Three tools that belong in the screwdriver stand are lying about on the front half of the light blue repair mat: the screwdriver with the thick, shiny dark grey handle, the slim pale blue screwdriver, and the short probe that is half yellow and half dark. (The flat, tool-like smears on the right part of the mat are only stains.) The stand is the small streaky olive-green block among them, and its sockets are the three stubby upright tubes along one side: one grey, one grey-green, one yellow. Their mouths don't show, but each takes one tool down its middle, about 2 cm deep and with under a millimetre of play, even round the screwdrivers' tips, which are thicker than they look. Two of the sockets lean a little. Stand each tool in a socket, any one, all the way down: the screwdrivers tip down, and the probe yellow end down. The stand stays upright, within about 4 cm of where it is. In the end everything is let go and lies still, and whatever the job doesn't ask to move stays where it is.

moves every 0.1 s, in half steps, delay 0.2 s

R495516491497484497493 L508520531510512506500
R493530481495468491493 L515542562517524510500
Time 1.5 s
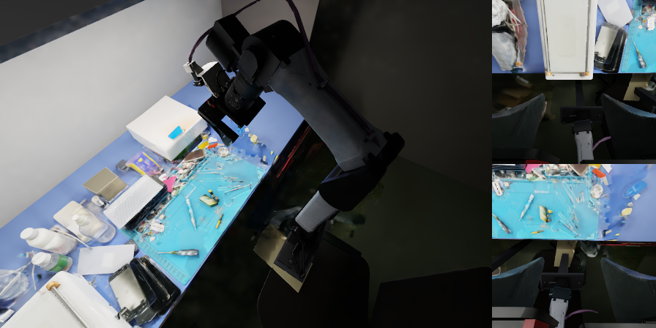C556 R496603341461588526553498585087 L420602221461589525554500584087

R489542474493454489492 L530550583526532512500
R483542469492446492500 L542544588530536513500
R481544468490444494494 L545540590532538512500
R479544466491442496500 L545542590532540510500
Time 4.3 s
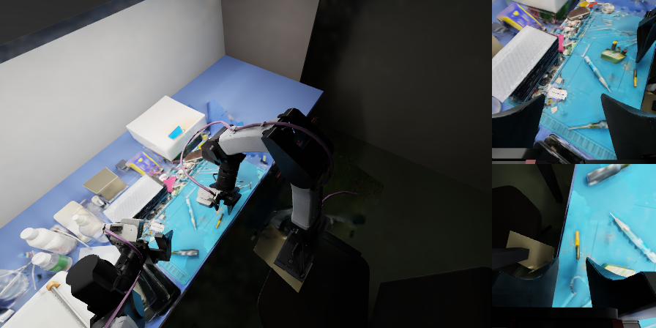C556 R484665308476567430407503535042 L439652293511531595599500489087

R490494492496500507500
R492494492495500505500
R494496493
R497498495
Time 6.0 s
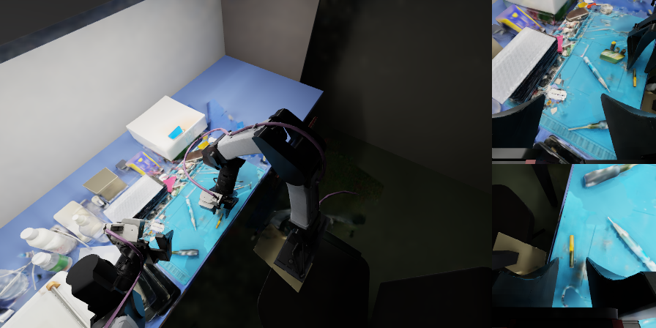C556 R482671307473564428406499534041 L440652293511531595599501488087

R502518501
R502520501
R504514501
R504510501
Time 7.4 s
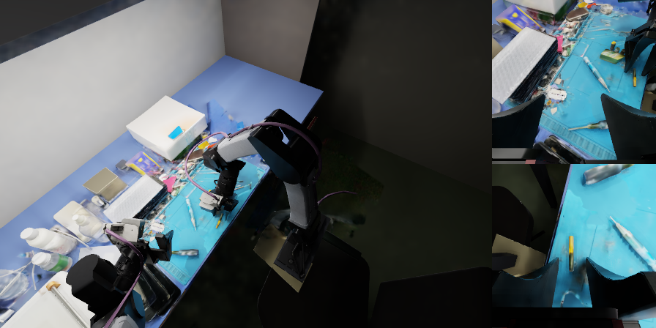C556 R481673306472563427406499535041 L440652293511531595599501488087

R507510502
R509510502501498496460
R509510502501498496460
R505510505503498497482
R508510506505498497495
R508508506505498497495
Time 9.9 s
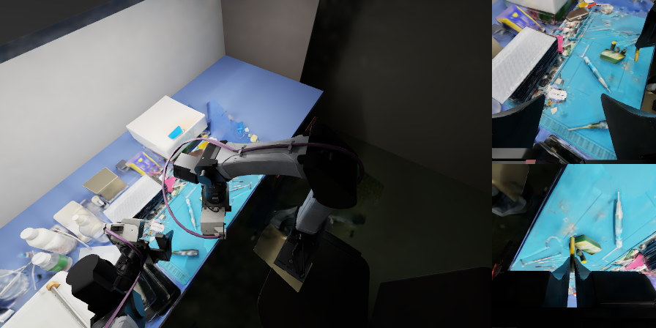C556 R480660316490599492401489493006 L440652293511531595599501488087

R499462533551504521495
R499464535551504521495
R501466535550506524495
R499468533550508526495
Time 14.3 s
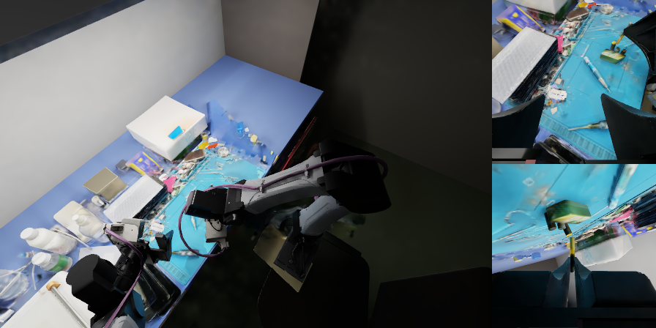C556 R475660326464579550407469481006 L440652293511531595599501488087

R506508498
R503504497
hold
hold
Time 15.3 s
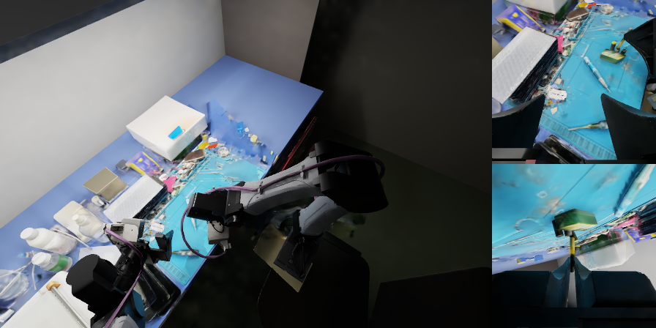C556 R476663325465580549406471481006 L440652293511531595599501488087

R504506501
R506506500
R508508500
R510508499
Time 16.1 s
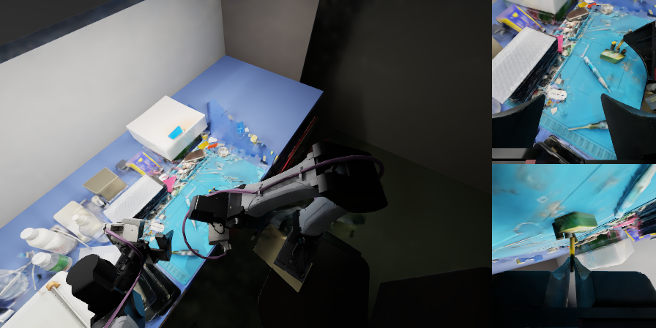C556 R476663325464578551407469480006 L440652293511531595599501488087

R512508499
R510506497
R506504498
R504500501
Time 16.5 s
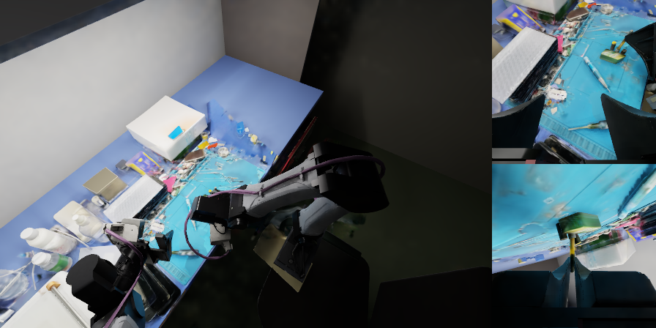C556 R477664325464578551407470480006 L440652293511531595599501488087

R504502501
R504500499
hold
hold
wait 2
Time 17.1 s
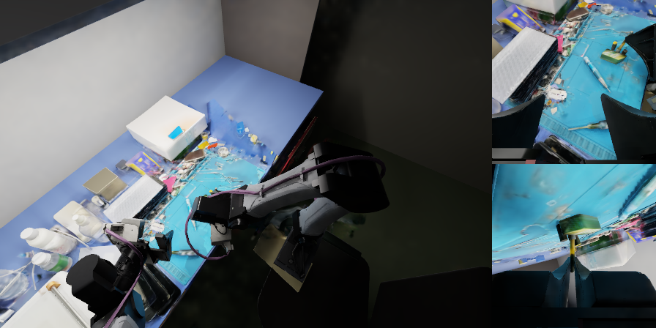C556 R477664325464578551407470480006 L440652293511531595599501488087

hold
R487498499501500498495
R477496498500498494495
R473498499501498489495
R470498498503498489495
R475500498505498486495
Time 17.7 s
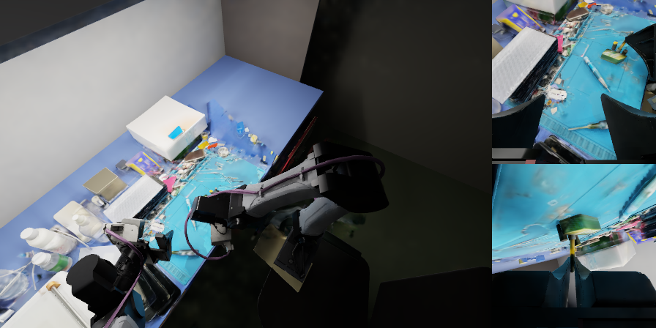C556 R477664325467580550405474480006 L440652293511531595599501488087

R475502498505498486495
R477502498505498486495
R477502498505498486495
R481502499505498486495
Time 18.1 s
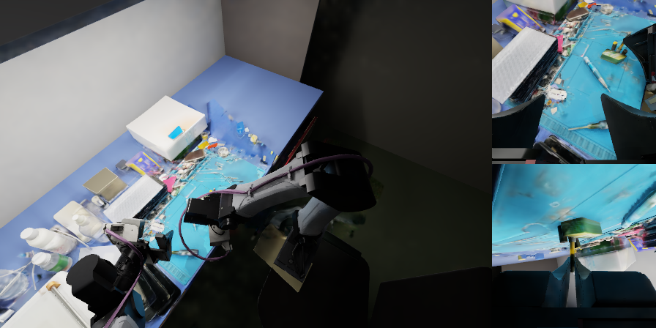C556 R477665325474582552404482480006 L440652293511531595599501488087

R485502500505498486495
R492500500506498490495
R495502503506498492495
R495500503507500494495
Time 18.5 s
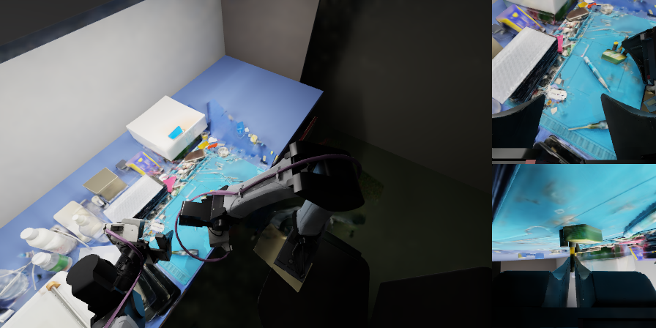C556 R477667324481583552403491479006 L440652293511531595599501488087

R493500504507500494495
R491502505507500496495
R487498506506500500495
R483496505507500502495
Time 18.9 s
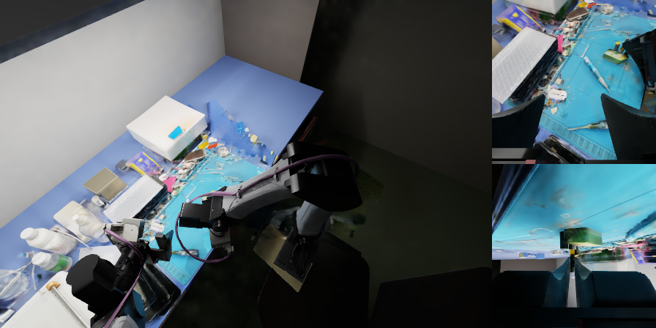C556 R477668324483584552403493478006 L440652293511531595599501488087

R485496506
R487496506
R487496506
R487496506
R487496506
R487496506
R488496503
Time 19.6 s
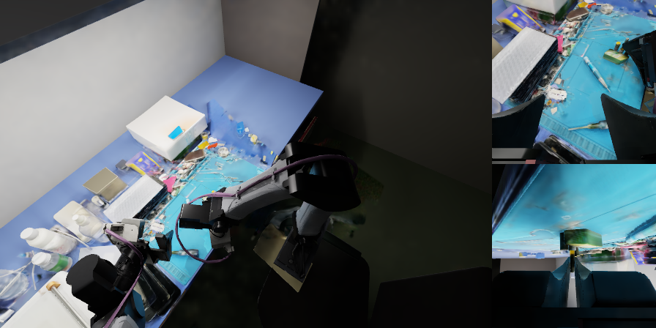C556 R477668324484583553403495478006 L440652293511531595599501488087

R490496503
R492496500
R492496500
R494496500
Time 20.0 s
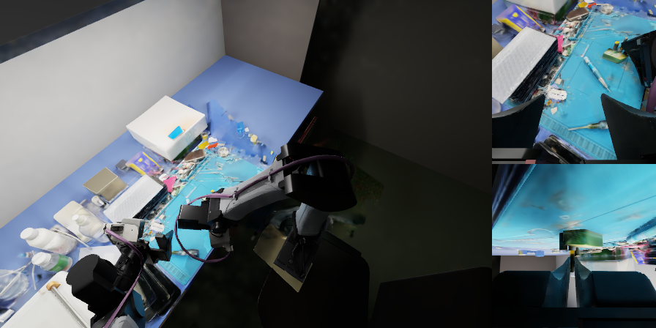C556 R477668325484582555403496478006 L440652293511531595599501488087

R494496500
R495496497
R495496497
hold
hold
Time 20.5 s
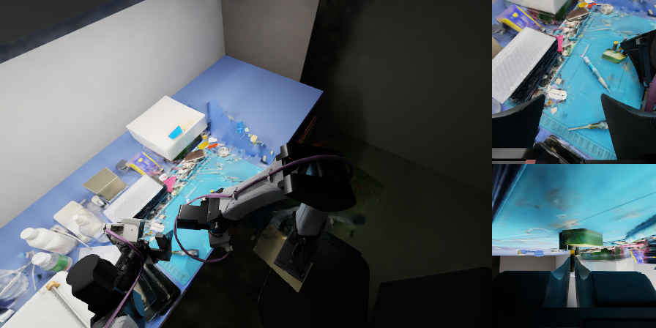C556 R476668325484582555403495478006 L440652293511531595599501488087

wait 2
R500502500
R500504500
R500506500
R502508499
R504508499499500498530
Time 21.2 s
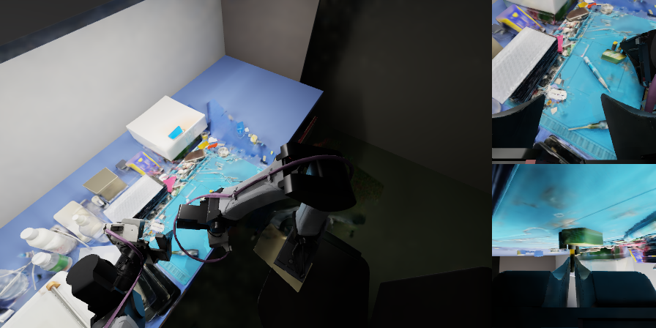C556 R476668325483582554403494478006 L440652293511531595599501488087

R504508499499500496530
R506508500499500496521
R506508500
R508508500
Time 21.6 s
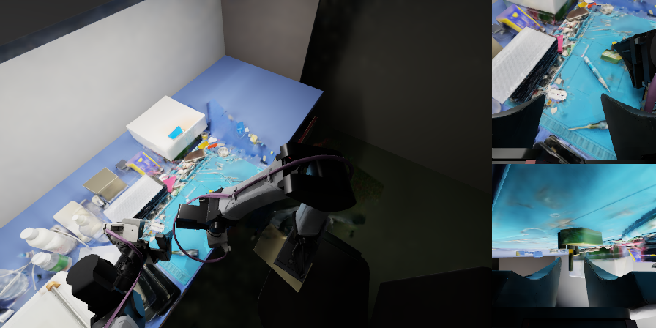C556 R475668324482582554403493478035 L440652293511531595599501488087

R508508500
R494478487501498504500
R479450475501494512500
R478426481498500517500
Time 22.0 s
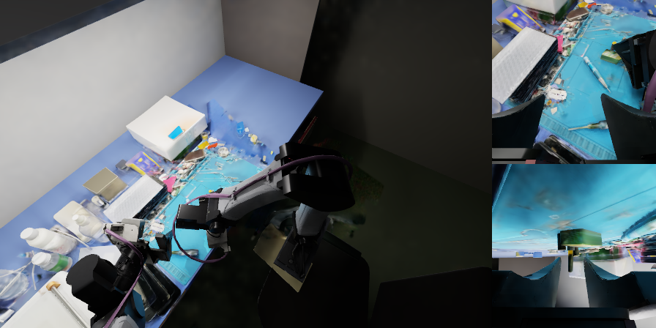C556 R475668324482582554403493478035 L440652293511531595599501488087

R484410496499510521500
R516436506490522509500 L508504508487496491492
R544466511481528497500 L514506515474490482492
R548492508467528494500 L514496527470486481491
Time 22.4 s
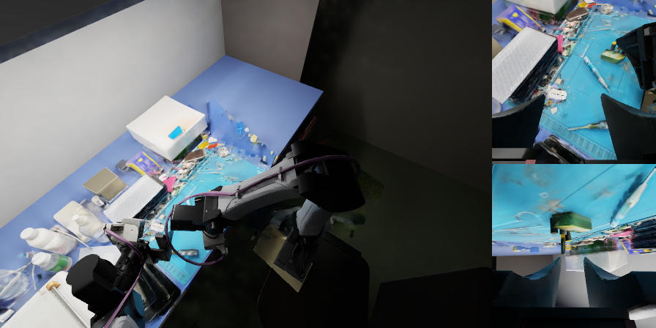C556 R474659322481583553403491479035 L441654293512534593599498488084

R538500504461528500500 L501476541474482486495
R524500496456526506500 L496480540470478487493
R520502490453526509500 L498490538465478486495
R515502496451528511500 L498494538464476489494
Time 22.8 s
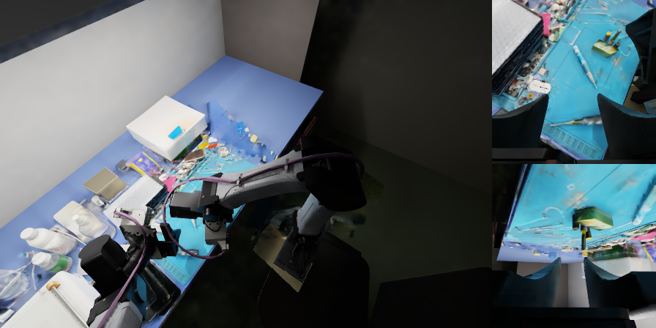C556 R481660324494590542400497492035 L446656295514550586598484494075

R515500502452530513500 L498494538463476493500
R512498505452530515500 L498494538464478497494
R512500505452530515500 L498494540463478500495
R509500504453530517506 L498496540461478502493
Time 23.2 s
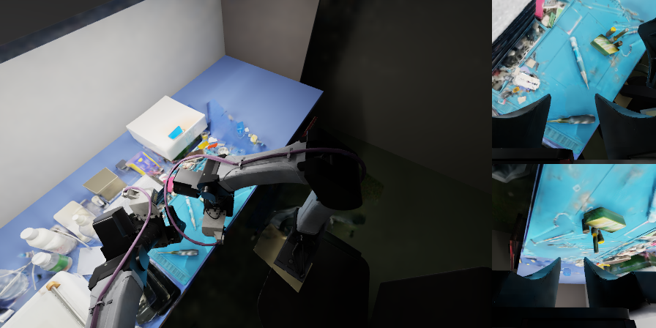C556 R485661326497598519401495512035 L450658299513571569596474509067

R509502504453530517506 L498498540462478506500
R507502502453528517509 L500502537463478510493
R505504503453528519506 L500504537462480512500
R503502503456528520508 L500508537460480515493
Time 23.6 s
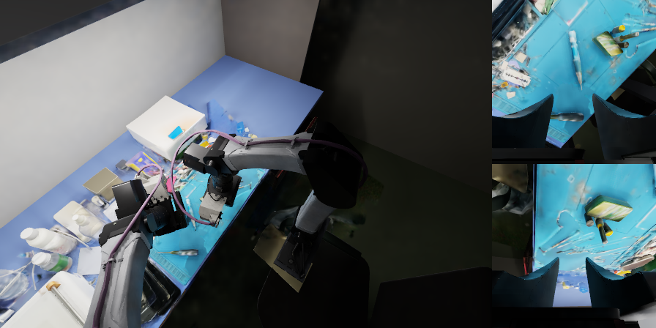C556 R488661330492600501405492530042 L453660302510585552595476521059

R502498506456528522505 L500512539461482519495
R500496506457528524508 L500524537463484522493
R496494509458528528505 L499534535463486524495
R496492509458528530508 L493524527478488520500
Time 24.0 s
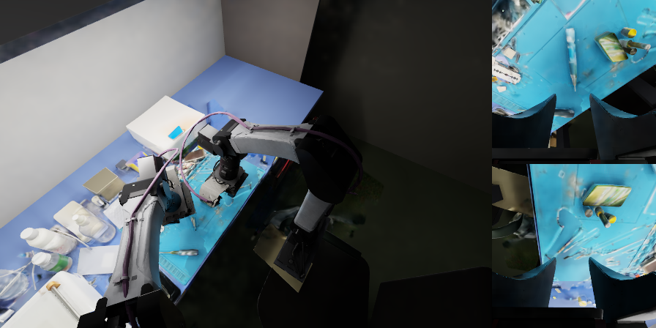C556 R491662333483597483413493549051 L457663306505596527594486531051

R494488510461528531505 L484512519493490514500
R493486512461530533508 L482490511503492510500
R492484515463530533506 L482482509505494509500
R493482519464530535509 L485486504502496506500
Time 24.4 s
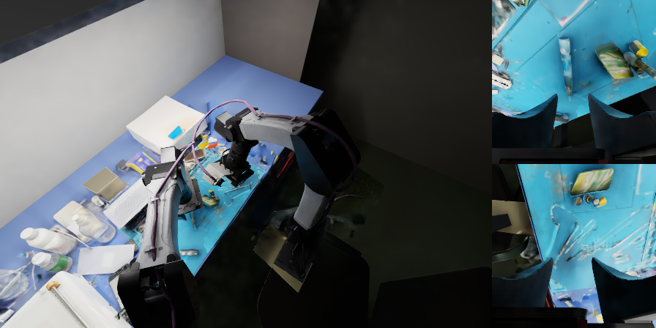C556 R492662337467589470424494565061 L460668309498599514594497535047

R493478520466530536506 L485486504502496506500
R492476525469532539509 L489490505
R493474527470532541507 L492500502
R493474529472532543511 L494502500
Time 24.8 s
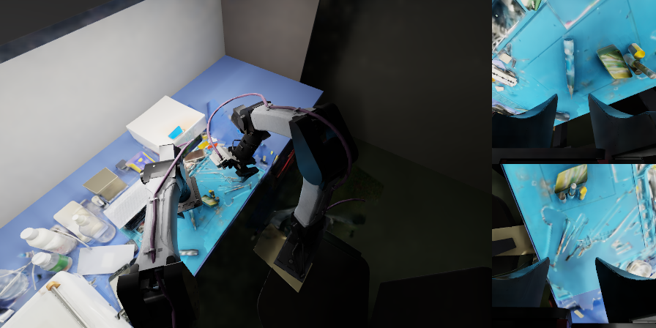C556 R494661343446576464441496580073 L458666310495599515593499537047

R495472535474532542508 L496504499
R495470536475534544507 L498506499
R498470538477534545500 L497504497
R494474524482524534500 L499504498
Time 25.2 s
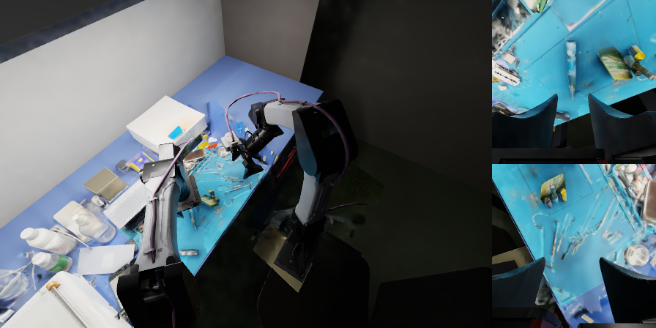C556 R496660348430563466455498589084 L458666310494599515593500537047

R491480505485512523500
R488488495489506513500 L501504498
R493492496492504510500
R495494495494504508500
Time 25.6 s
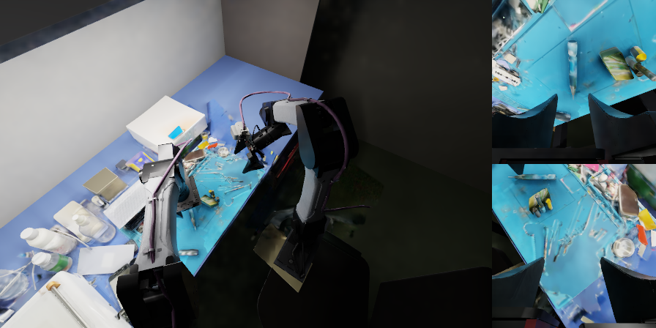C556 R496657353419551471466498594087 L457666310494599515593500537047

R497494495493504506500
R498498494495502503500
R501500496
R501502496
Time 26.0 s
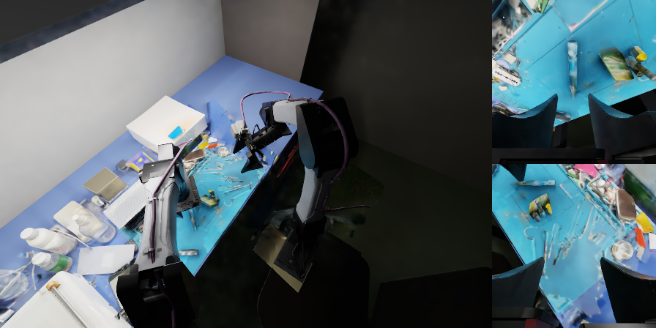C556 R495656353417548471467499594087 L457666310494599515593500537047

R501504498
R501504496
R501504496
hold
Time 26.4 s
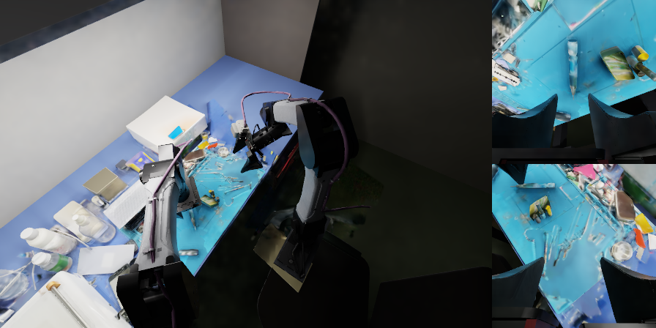C556 R495656353417547471467499594087 L457667310494599514593500537047

hold
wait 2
L500512506
L498522509
L498530507
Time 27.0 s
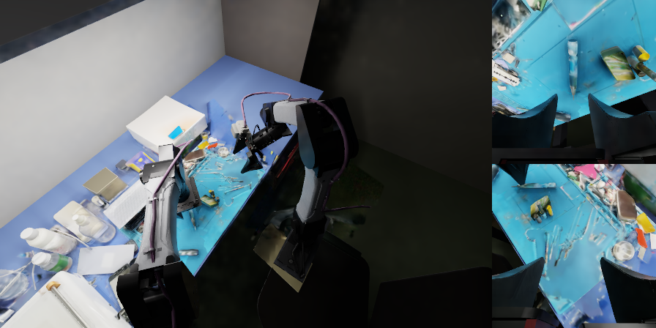C556 R495656352417547471467500594087 L457667310494599515593500537047

L498530501
L499532498
L500530500
L500530500
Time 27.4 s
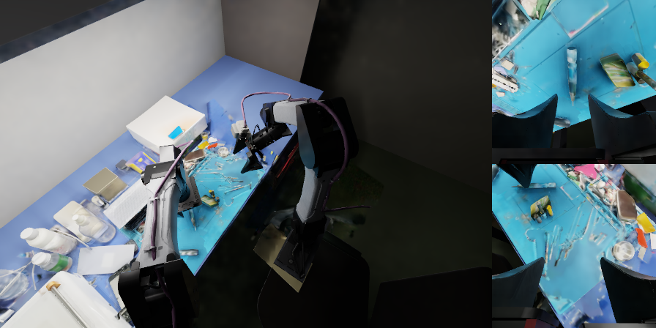C556 R495656352417547471467500594087 L457670311494599516593500537047

L499526498
L499526496
L499526498
L499526496
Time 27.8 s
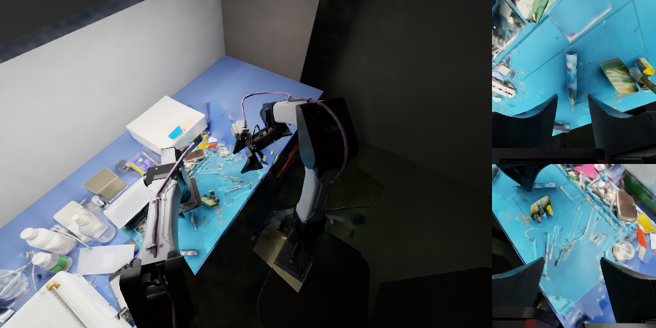C556 R495656352417547471467500594087 L457672312494599516593500537047

L501522496
L501516496
L499512498
L499512498
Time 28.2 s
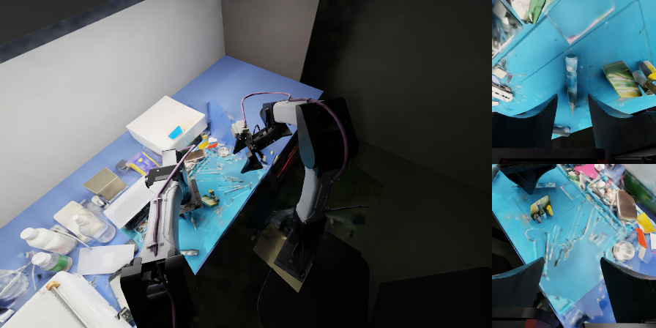C556 R495656352417547471467500594087 L457674312494599515593500537047

L499512498
L499512498
L499510498
L499506498
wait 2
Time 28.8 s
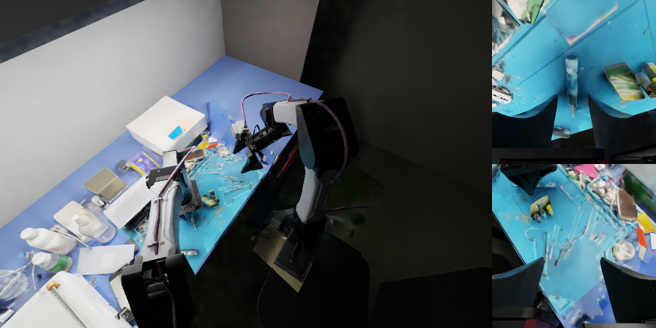C556 R495656352417547471467500594087 L457675311494599514593500537047

hold
L500498500502500499460
L500498500502500499460
L499498498500500500473
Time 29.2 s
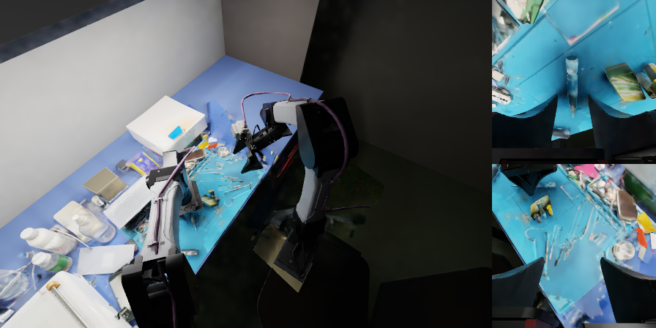C556 R495656352417547471467500594087 L457676311495599514593500537038

L501498496498500501488
L499498496498500501488
L499498496498500501488
L499474504506502507490
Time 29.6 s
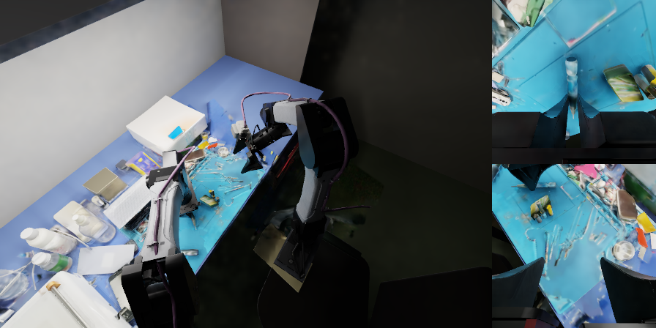C556 R495656352417547471467500594087 L457676312495599515593499538013

L497450513511502511490
L497438526523502523490
L497426542534502534490
L499418550541500539490
L505414548543498538490
L506414546545496538490
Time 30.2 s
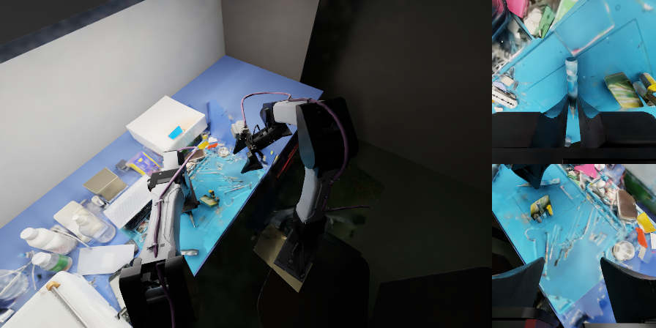C556 R495656352417547471467500594087 L455674317483595527593506537013

L503418541543492538490
L505420534545490536490
L506420531544488534490
L507418527546486531490
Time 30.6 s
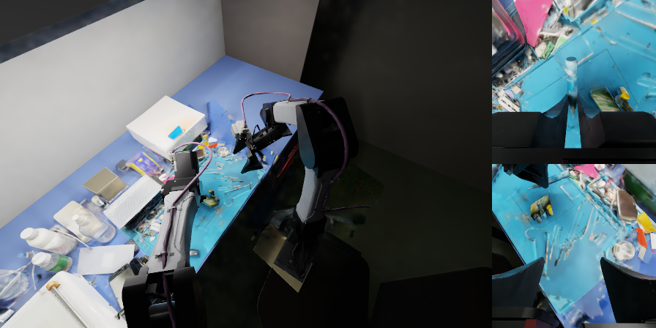C556 R495656352417547471467500594087 L456669325467582547590513541013

L509414527547484529490
L510412520548482526490
L513412517550482524490
L513412511551480521490
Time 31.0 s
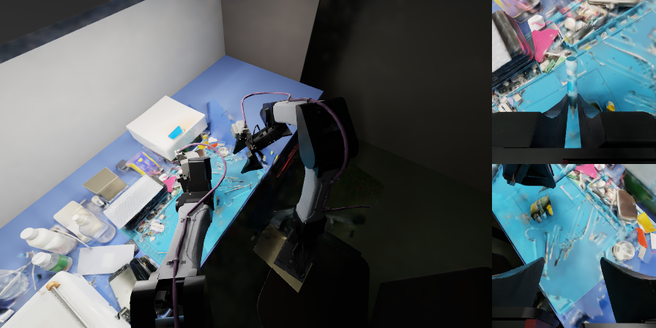C556 R495656352417547471467500594087 L457665329455566560587516548013

L514414507550480518490
L515416500550478516490
L519416501551478511490
L524416496552478509490
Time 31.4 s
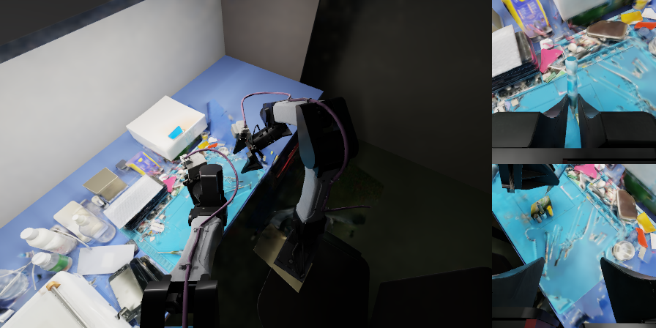C556 R495656352417547471467500594087 L459660332443543570581512558013

L525420491553478506490
L520430482551476503490
L519440478549476499490
L520456476547476498490
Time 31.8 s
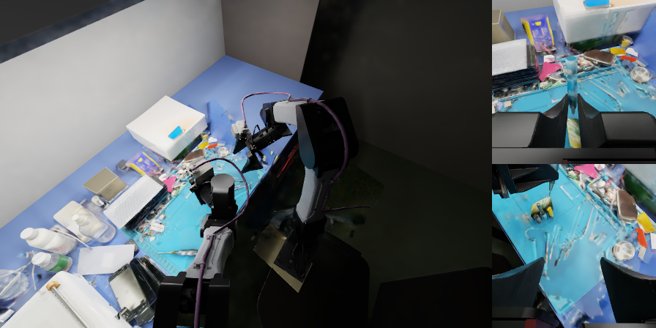C556 R495656352417547471467500594087 L462653333435520573574497567013

L522474473544476494490
L519506476529480494490
L515528479515486496490
L513526486511490495490
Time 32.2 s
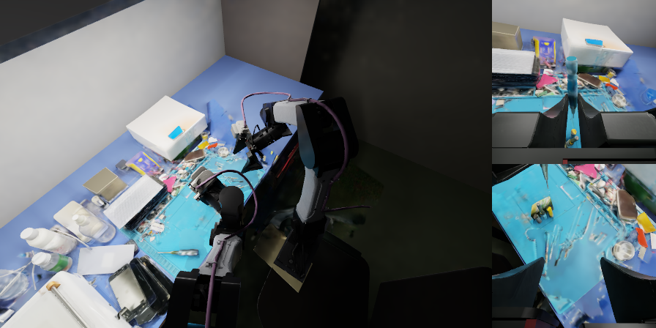C556 R495656352417547471467500594087 L464644330427499568567475570013

L514518490511492495490
L519512495514494496490
L521514494512496497490
L519516495508496498490
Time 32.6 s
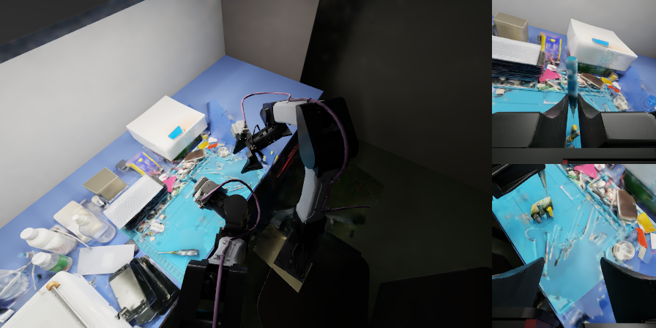C556 R495656352417547471467500594087 L465648328423496564561468572013

L516508498
L514502498
L515496500
L515494502
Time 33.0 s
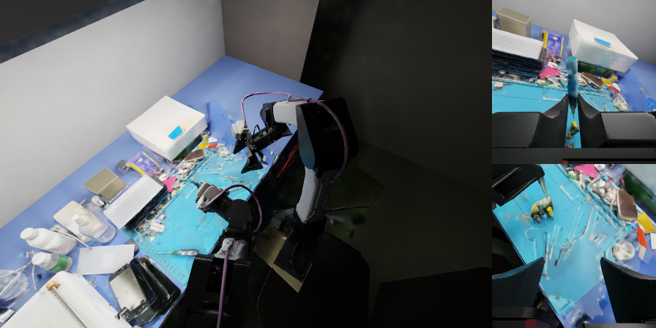C556 R495656352417547471467500594087 L466651327421494561559465573013

L515494502
L516494504
L513496503
L507496502
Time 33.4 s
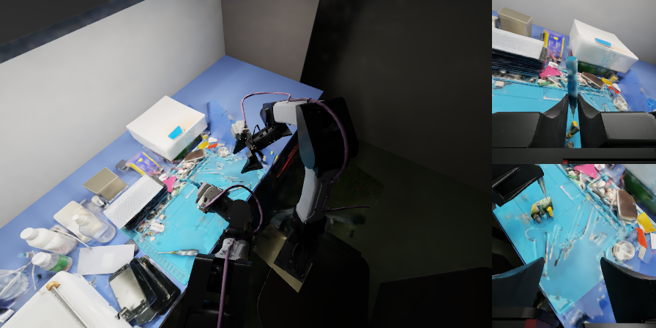C556 R495656352417547471467500594087 L466651327421494561559465572013

L502496501
hold
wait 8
L503502505
L506506509501500502490
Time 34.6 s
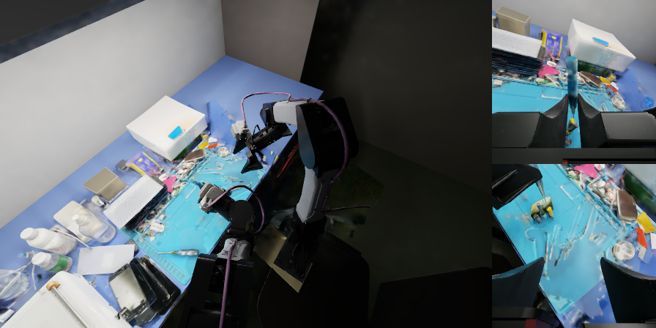C556 R495656352417547471467500594087 L467651327421494562559465572013

L507510511501500504490
L506514507
L503516503
L501508502
hold
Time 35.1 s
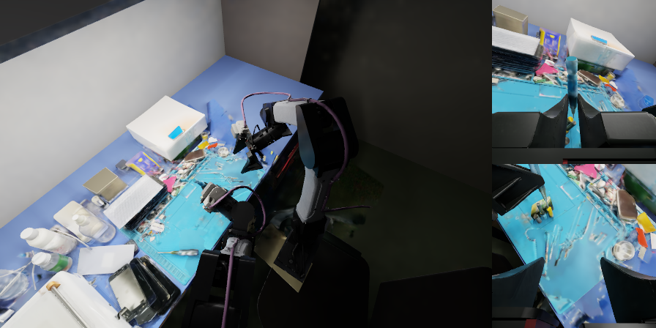C556 R495656352417547471467500594087 L468653328422492562560465572013

hold
hold
hold
hold
